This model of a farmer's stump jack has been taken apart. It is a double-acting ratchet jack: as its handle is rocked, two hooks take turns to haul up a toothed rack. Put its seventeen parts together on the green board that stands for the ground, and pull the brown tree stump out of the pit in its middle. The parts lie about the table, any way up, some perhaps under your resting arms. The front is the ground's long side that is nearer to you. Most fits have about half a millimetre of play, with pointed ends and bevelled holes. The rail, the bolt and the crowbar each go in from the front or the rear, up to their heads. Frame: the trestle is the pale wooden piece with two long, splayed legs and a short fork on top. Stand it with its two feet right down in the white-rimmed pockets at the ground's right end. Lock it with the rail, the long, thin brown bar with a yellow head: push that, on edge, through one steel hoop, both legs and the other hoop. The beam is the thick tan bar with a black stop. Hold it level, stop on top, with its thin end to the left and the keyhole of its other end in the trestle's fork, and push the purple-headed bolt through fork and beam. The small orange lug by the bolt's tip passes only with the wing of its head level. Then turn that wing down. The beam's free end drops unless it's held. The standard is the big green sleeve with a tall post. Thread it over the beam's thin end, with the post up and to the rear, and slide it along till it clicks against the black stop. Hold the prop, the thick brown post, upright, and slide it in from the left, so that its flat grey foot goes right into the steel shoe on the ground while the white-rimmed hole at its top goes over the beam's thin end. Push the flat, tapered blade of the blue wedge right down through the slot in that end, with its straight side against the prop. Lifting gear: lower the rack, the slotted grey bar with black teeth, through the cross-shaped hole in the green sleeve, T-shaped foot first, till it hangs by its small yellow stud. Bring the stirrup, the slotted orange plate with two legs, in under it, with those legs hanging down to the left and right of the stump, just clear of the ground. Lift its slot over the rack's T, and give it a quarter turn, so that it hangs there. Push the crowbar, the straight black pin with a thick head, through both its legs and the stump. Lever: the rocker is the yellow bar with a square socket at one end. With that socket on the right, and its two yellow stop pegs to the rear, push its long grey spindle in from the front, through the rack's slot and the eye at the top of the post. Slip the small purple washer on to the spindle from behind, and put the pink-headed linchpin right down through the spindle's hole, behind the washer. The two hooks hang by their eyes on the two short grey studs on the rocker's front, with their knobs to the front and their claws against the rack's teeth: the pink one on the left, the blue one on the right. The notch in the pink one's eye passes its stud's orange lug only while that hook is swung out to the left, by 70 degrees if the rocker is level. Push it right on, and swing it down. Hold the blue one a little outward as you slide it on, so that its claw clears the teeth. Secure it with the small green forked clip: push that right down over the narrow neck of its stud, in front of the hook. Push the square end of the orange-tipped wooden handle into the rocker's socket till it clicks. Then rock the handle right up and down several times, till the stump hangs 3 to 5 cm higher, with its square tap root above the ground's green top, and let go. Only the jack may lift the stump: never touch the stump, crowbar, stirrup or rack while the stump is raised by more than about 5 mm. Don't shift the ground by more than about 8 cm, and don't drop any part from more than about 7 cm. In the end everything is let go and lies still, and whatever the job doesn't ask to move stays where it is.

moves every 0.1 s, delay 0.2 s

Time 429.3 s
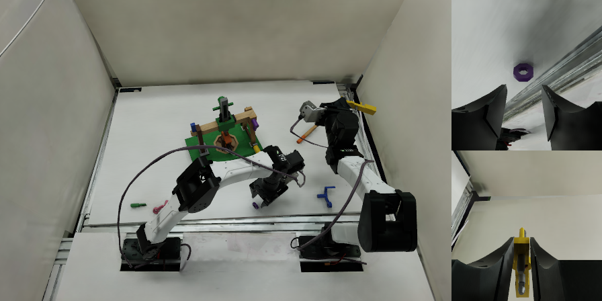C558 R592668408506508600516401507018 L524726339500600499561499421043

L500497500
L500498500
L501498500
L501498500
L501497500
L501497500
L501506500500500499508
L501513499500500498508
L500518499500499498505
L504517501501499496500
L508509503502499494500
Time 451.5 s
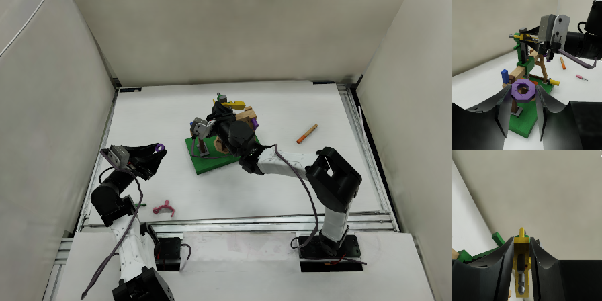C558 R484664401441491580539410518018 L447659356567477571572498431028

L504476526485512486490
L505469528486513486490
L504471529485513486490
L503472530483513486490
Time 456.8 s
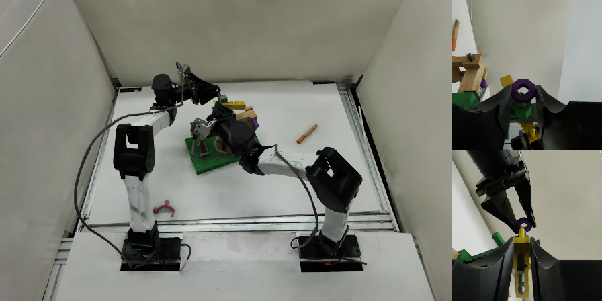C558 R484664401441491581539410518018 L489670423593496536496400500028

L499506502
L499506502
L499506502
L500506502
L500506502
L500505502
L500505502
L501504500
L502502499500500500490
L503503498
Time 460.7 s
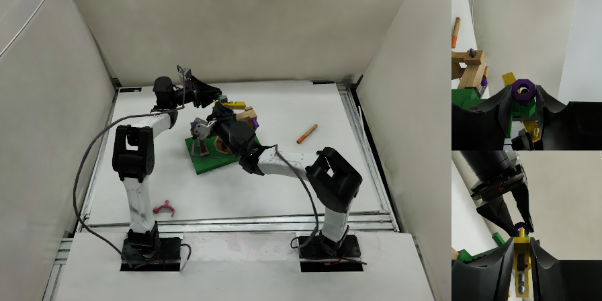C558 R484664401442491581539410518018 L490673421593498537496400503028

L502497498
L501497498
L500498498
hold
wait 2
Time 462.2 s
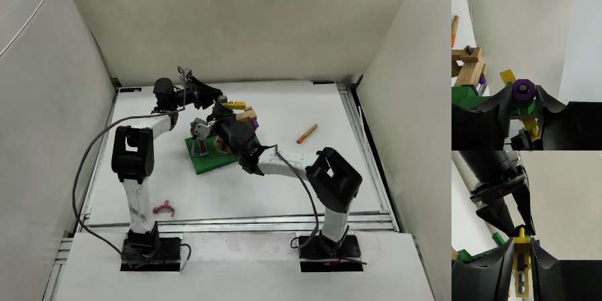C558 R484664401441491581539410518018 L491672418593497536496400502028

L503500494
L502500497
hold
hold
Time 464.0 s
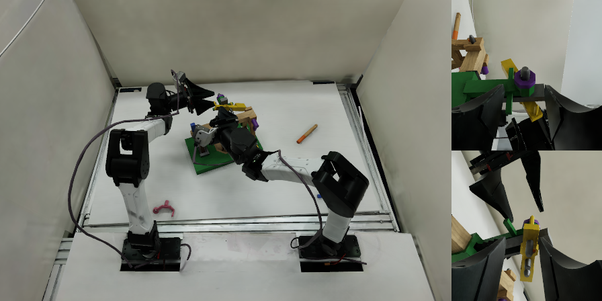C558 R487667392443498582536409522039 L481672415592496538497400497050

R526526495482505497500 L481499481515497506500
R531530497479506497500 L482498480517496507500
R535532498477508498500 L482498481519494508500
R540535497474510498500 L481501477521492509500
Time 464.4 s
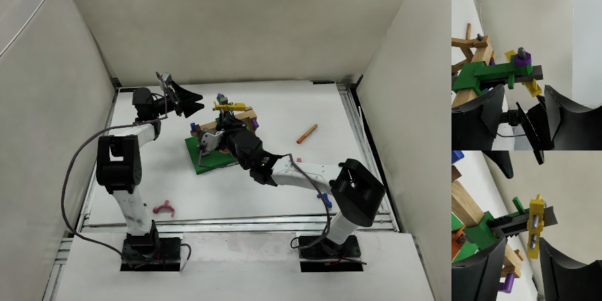C558 R494670389445510583535412533039 L474670409591495542503402482050

R541535495473511499500 L480500477523490509500
R540534494472511500500 L482499478524490510500
R538532494472512501500 L483499481524488510500
R535527494473512503500 L484500482523488511500
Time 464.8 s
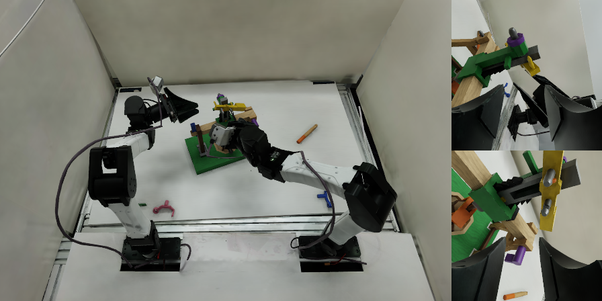C558 R506680390455530584537421548039 L470669400588493546512408463050

R532522493474512505500 L484501483522487511500
R531521492475513505500 L485502483522486512500
R530520491475513506500 L485503484521486512500
R529520491476514506500 L485504485520486512500
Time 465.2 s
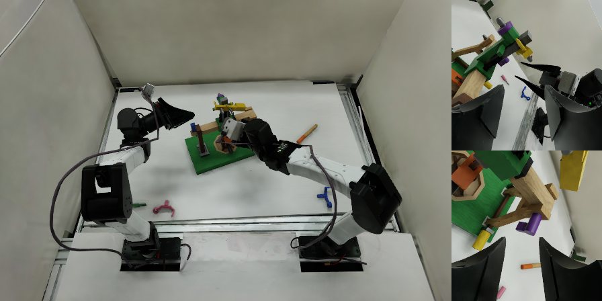C558 R518688391468550580545433559039 L467667391585490552525421444050

R528522491475514506500 L485504486519485512500
R527524491475515506500 L485505486518485512500
R526526492475515506500 L486506485517484512500
R525531492474516505500 L486508485515484513500
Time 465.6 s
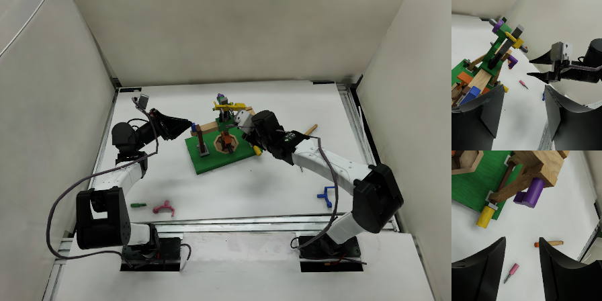C558 R529691391477563574557447563039 L464664383580486559540440431050

R525532491474516505500 L487511486513484513500
R524531491474517505500 L487513487511484513500
R524528490475517505500 L487516488510484513500
R524527490475518505500 L487517488509484513500
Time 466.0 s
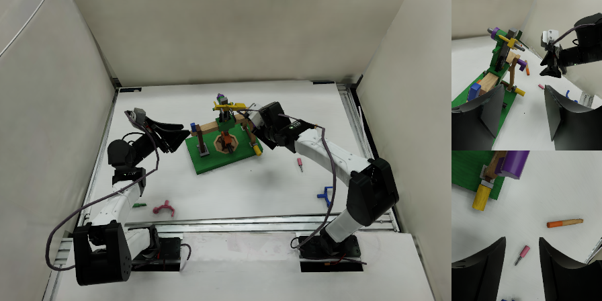C558 R538698392487576563570462561039 L462661374574481565556463425050

R523527489476518506500 L487518488508483514500
R523526489476518506500 L489517488507484513500
R523526489476519506500 L490517488506485513500
R522525489476519506500 L492515490504487510500
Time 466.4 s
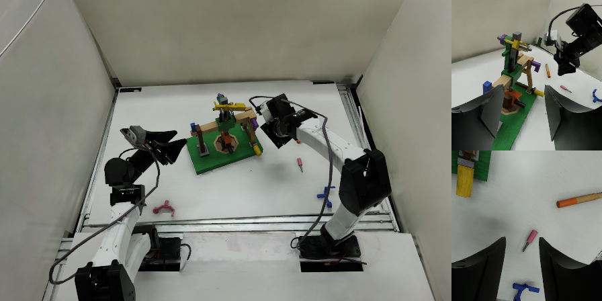C558 R548704392494587550581475553039 L460659365567477570569487429050

R521524489476519506500 L493515493502490508500
R521524487476520505500 L495518501497493504500
R521523487477520505500 L495519508493495502500
R521523487477521505500 L496520513490496500500
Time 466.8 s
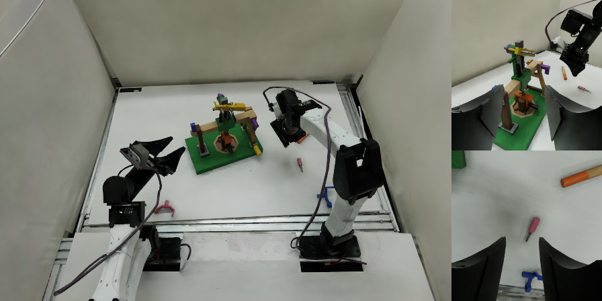C558 R557710393499594534591487539039 L459656357564471571576505435050

R521522487477521506500 L497519512490497500500
R519521492480519506500 L497517511491498499500
R515520495484516505500 L498516510492498499500
R510517497487513505500 L498514509493498499500
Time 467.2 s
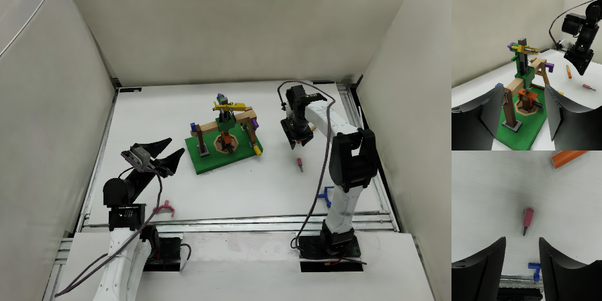C558 R566717394502598519598494521039 L458658358562473573577504436050

R503512495490509504500 L499511507494499499500
R499511492491506504500 L499506504496500500500
R498512488491504503500
R498513487491503503500
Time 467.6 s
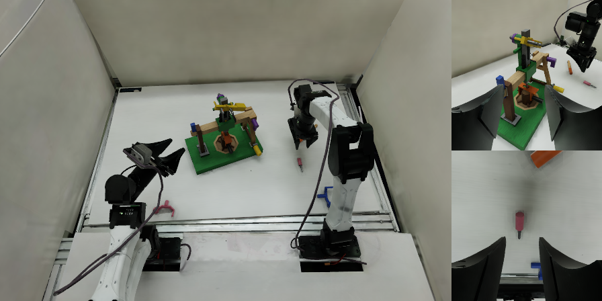C558 R570720395502599513599497512039 L458662361561478576578499437050

R499516486491503503500 L501496498
R499517485490503502500 L501495498
R499518484490503502500 L501495498
R499520484490503502500 L501495498
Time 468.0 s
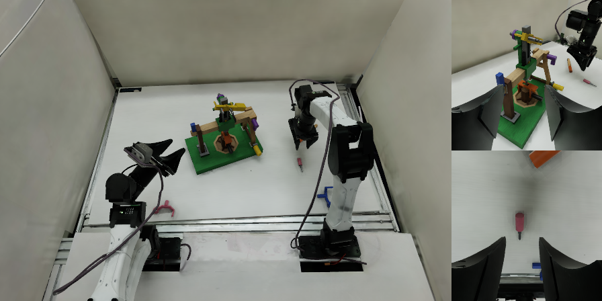C558 R571721395501599511599498510039 L458663361561479576578498437050

R498518484491503502500 L501495498
R498515486492502502500 L500495499
R498512489493502502500 L500495499
R497511490493502502500 L500495499
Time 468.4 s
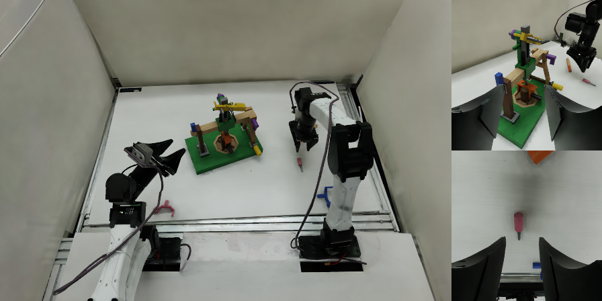C558 R571724393502600509600498509039 L458663361562479576577499437050

R497511489493502502500 L500495499
R497511489493502502500 L500496499
R498509490494502502500 L500498499
R499506491495501502500
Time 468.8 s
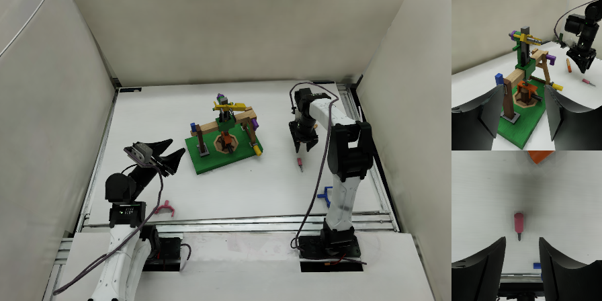C558 R571725393501600507600498509039 L458662361562478576577499437050

R500502493496501501500
R500500495
R500499497
hold
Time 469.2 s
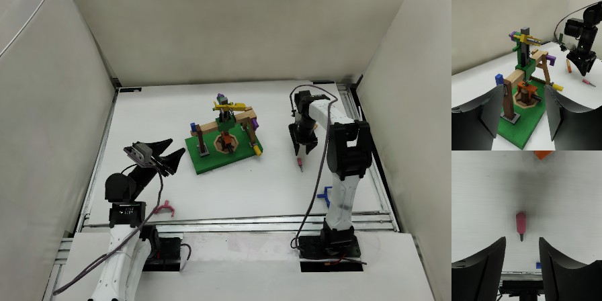C558 R571727391500600503600500507039 L458662360562478576577499437050

hold
hold
R499499502
R499499502
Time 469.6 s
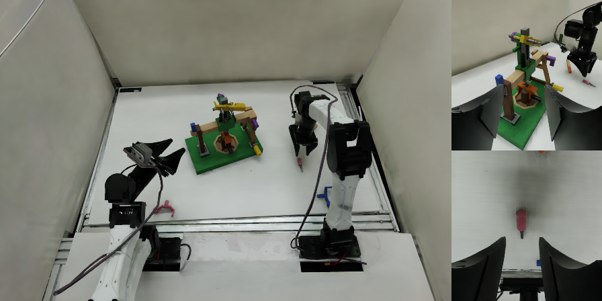C558 R571727390500600502600500507039 L458661360562478576577499437050

R500499502
R500499502
R500499502
R500499502
R498508504503499500500
R497514506504499501500
R496517506504499501500
R498519502
R498518500
R498517498
R498516497500499500500
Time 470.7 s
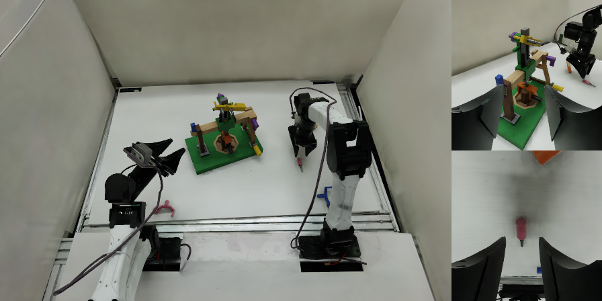C558 R571731391499600504600500507039 L458661360562478576577499437050

R498513498
R498513497
R499513495499499500500
R499513495
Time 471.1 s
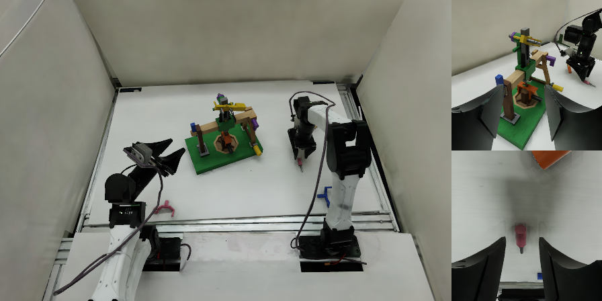C558 R571734390499600504600500507039 L458661360562478576577499437050

R498510496
R498508497
R498506498
R498505498
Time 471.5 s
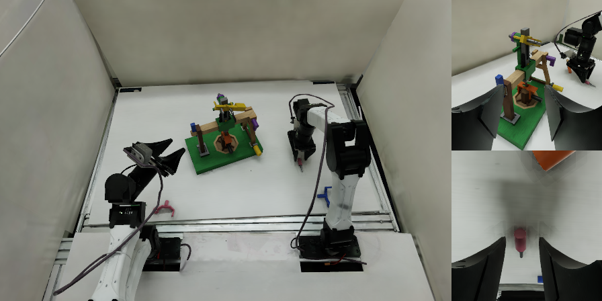C558 R571736389500600503600500507039 L458661360562478576577499437050

R498505498
R498504498
R498502499
hold
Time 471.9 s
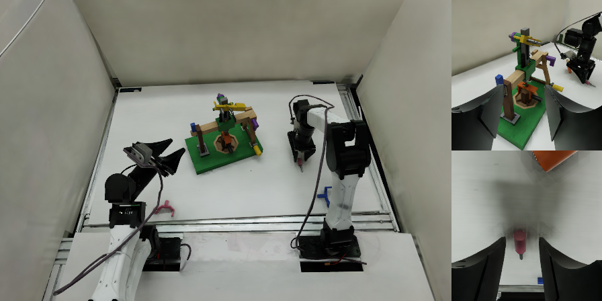C558 R571737389500600503600500507039 L458661360562478576577499437050

hold
hold
hold
hold
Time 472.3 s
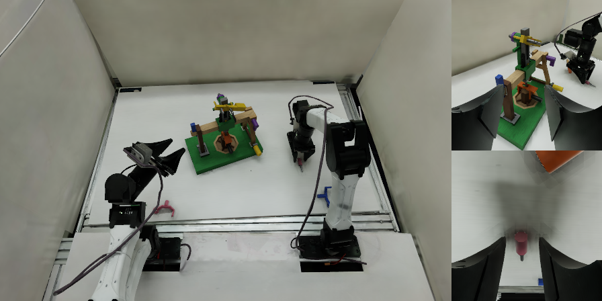C558 R570737389499600504600500508039 L458661360562478576577499437050

hold
R501500500500500500461
R502500500500500500461
R502500500500500500474
R502500501500500500488
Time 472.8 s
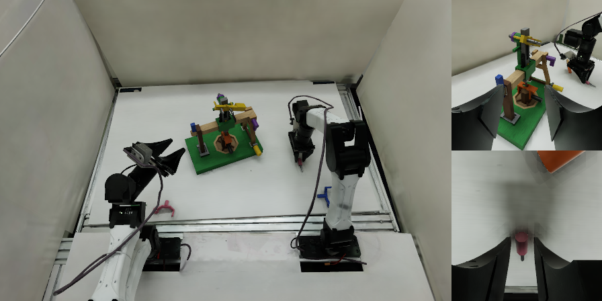C558 R570737389499600504600500508013 L458661360562478576577499437050

R502499497499500500488
R502499494497500499488
R501490496498501500490
R499481498499501501490
R494466507506502504490
R489451517513503507490
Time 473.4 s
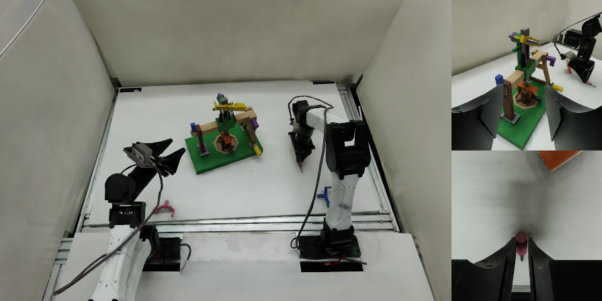C558 R570737388500600502600500508013 L458661360562478576577499437050

R483442524521504511490
R480434527526506514490
R477435527529506516490
R477442524528505518490
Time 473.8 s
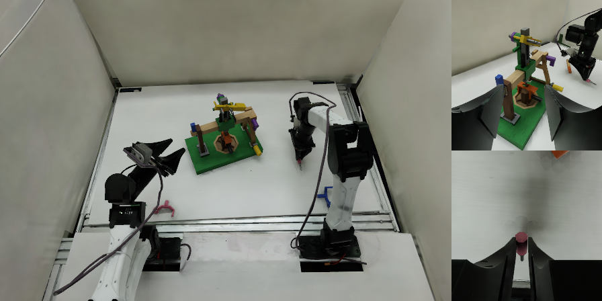C558 R567727391493599511600507506013 L458661360562478576577499437050

R477449521526504518490
R478451523526504519490
R477448525528503520490
R477444526529502521490
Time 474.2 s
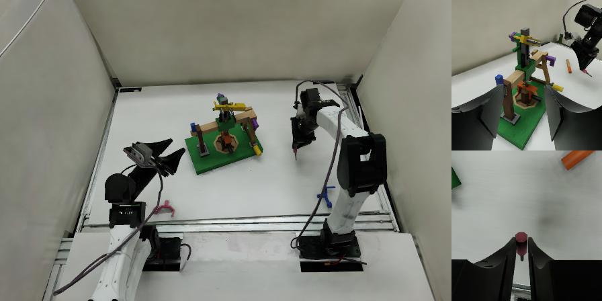C558 R561715395479592533598520505013 L458661360562478576577499437050

R477440527530501521490
R477438528530500522490
R476437527530499522490
R476436525530497522490
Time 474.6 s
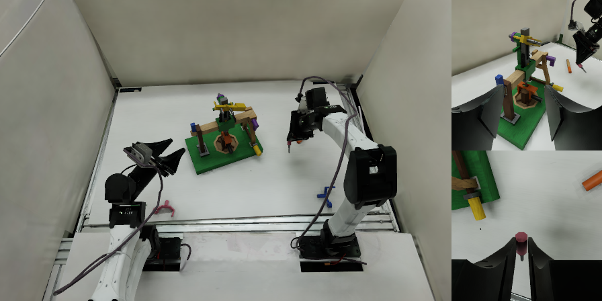C558 R555704398465579550593535511013 L458661360562478576577499437050

R477434525530496522490
R477432524531495522490
R477430523531494522490
R477429520531493521490
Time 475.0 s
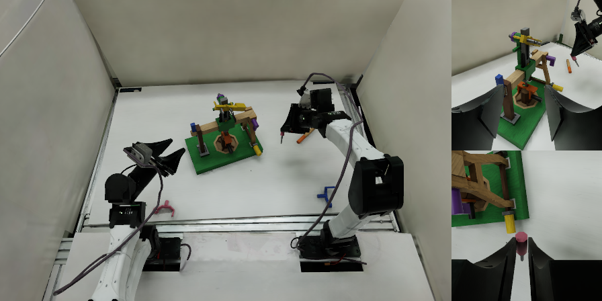C558 R548693403450560563585548521013 L458662360562478576577499437050

R476427518531491521490
R475425516532490521490
R475425514532489520490
R476425512532488520490
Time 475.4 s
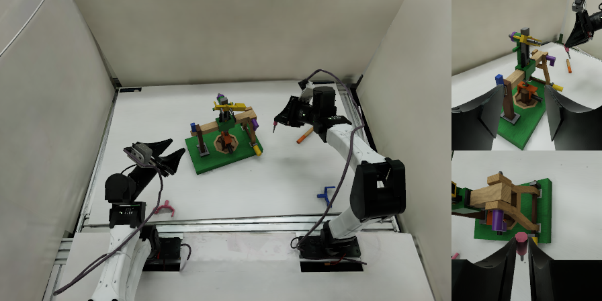C558 R541682407437537569574557536013 L458662360562478576577499437050

R475428510531487519490
R474433509530486518490
R472442508528485516490
R471445507527485515490
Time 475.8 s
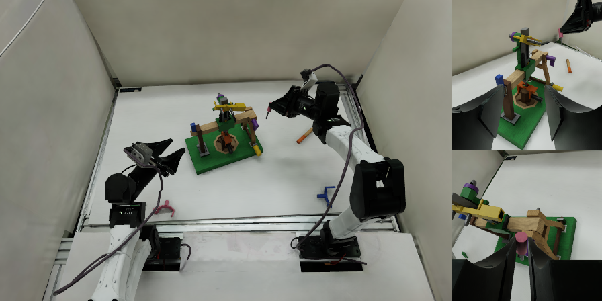C558 R535667411427509568559558556013 L458662360562478576577499437050

R469443506528484514490
R469436506530484514490
R468434505532484514490
R467437503532484513490
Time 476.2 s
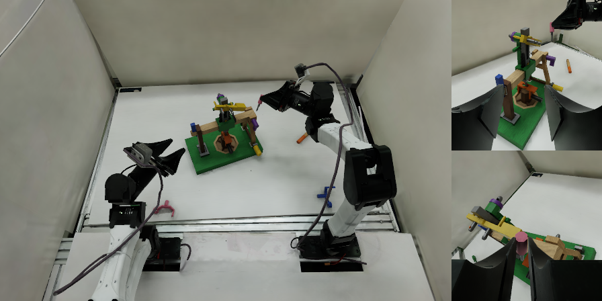C558 R526662414418491557543555572013 L458662360562478576577499437050

R464444503531484511490
R462450504530485510490
R462459503527487509490
R466468501523489508490
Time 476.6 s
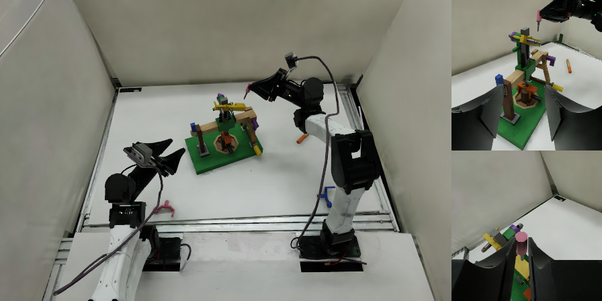C558 R514652418412472538526540588013 L458662360562478576577499437050

R472474499519492506490
R484475497514495505490
R489478496512497505490
R491480496511498505490
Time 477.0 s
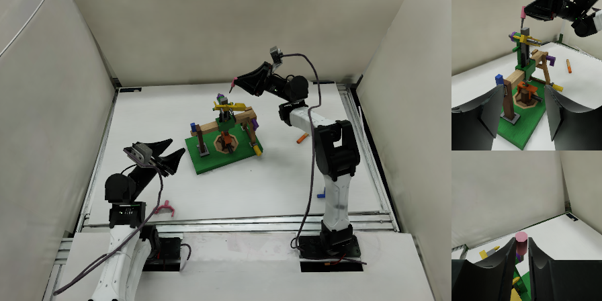C558 R503650420410464524514528595013 L458662360562478576577499437050

R490483497510499504490
R491486498508499504490
R493487497507500503490
R496486497507500503490
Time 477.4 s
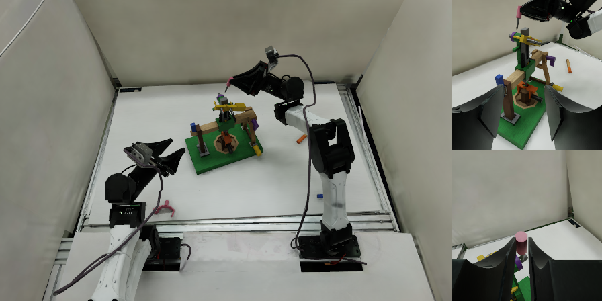C558 R500651419410462521511525596013 L458662360562478576577499437050

R498487498506501503490
R498489498506501503490
R497492498505501503490
R498492499505501503490
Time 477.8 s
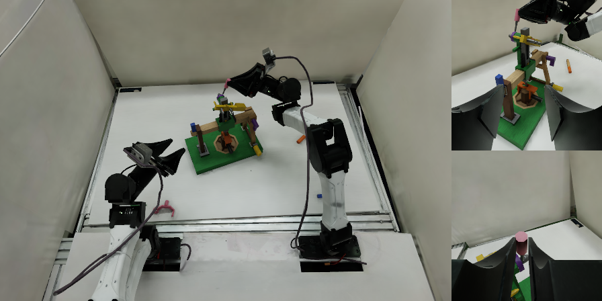C558 R499651419410462520511524596013 L458662360562478576577499437050

R499491499505501503490
R499490499505502503490
R499489499505502503490
R500488499504502503490
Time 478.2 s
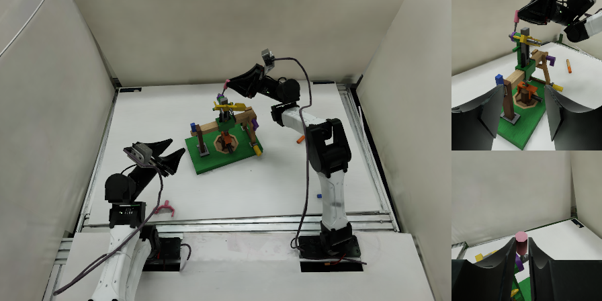C558 R498652419410461519510524597013 L458662360562478576577499437050

R500488499504502503490
R501489500504502503490
R501490500503502502490
R501491501502501502490
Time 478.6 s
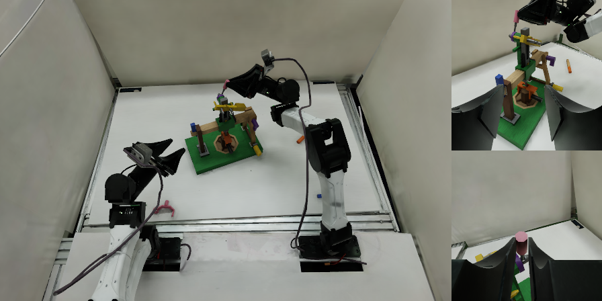C558 R498652418410461518510522597013 L458662360562478576577499437050

R501493501
R502493501
R501494501
R501495501
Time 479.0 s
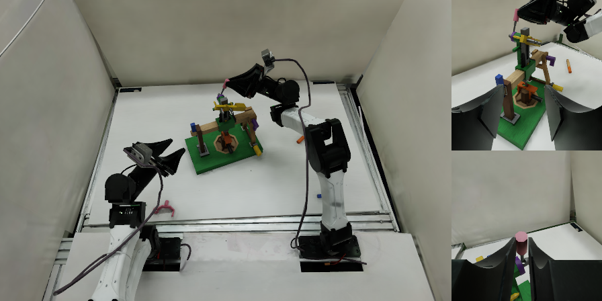C558 R498651418411459518510521597013 L458662360562478576577499437050

R501496501
R501498500
hold
hold
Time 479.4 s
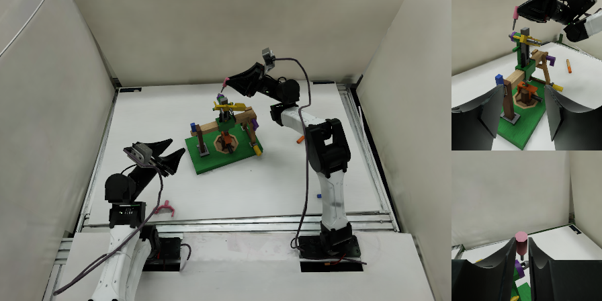C558 R498649418411458518511520597013 L458662360562478576577499437050

hold
R500503500500500500490
R500504499
R500507499
R499510499
R499511500
R499511500
R499512501
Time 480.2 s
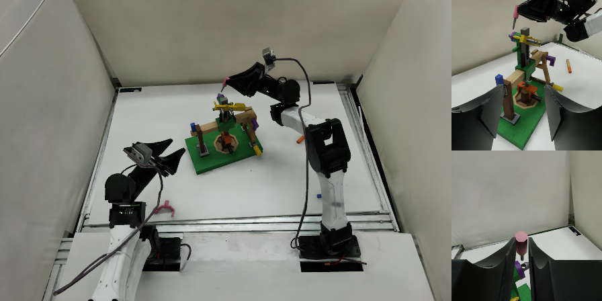C558 R498649418411458517510518598013 L458662360562478576577499437050

R499513501
R499513501
R499513501497500500490
R499513502497500500490
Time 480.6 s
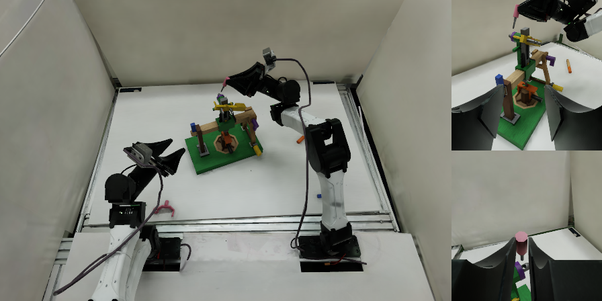C558 R498648418411457517510518598013 L458662360562478576577499437050

R499511502
R499507501
R499502500
R499498499
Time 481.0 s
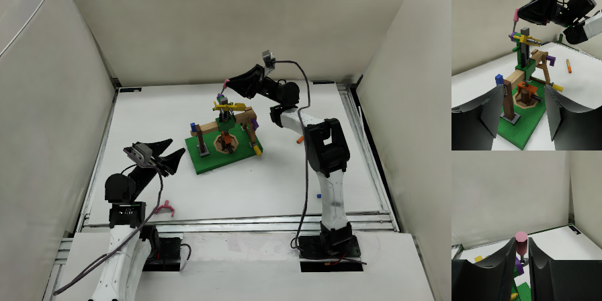C558 R498652418411458518511520597013 L458662360562478576577499437050

R499497499
R499498499
R499498499
R500498499
R500498499
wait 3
R499500499
R499502499
R498503499
R498503499
R498505500
R498507500
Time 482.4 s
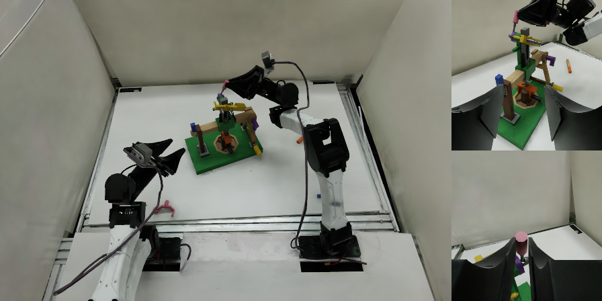C558 R497652418411458518510520597013 L458662360562478576577499437050

R499507501
R499507501
R500507502
R500507502
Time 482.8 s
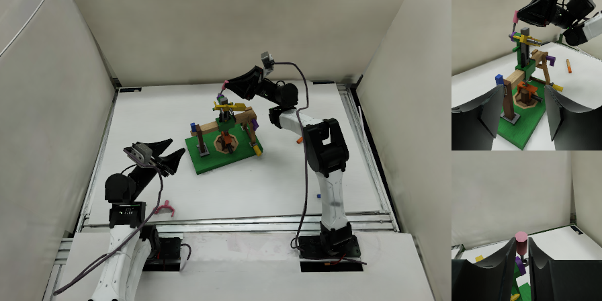C558 R497652417411457518510520598013 L458662360562478576577499437050

R500507502
R500507502
R500507502
R500506502
R499505501
R499503500
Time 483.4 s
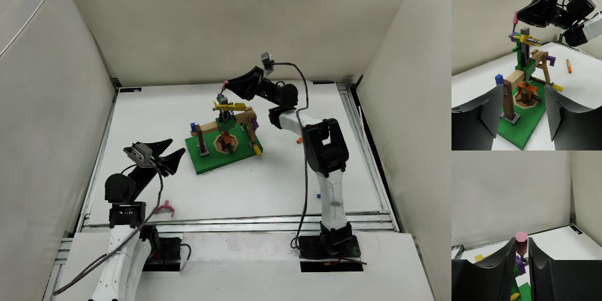C558 R497653418412457518510520597013 L458662360562478576577499437050

hold
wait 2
R498502499
R497504499
R496506499
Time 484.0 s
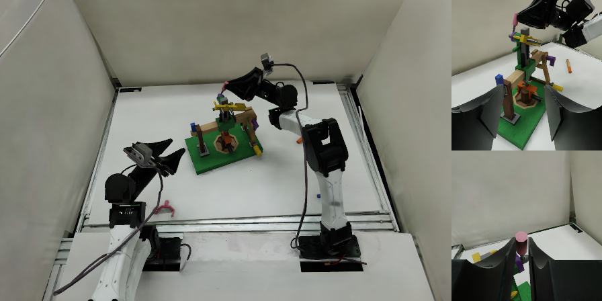C558 R497654418411457519511520597013 L458662360562478576577499437050

R495507499500499500490
R495509499
R495509499500499500490
R497505499
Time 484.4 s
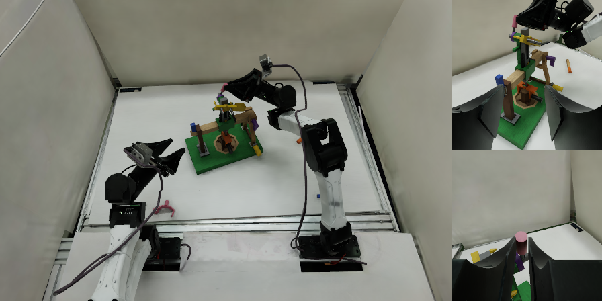C558 R496656418411458518510521597013 L458662360562478576577499437050

hold
hold
hold
hold
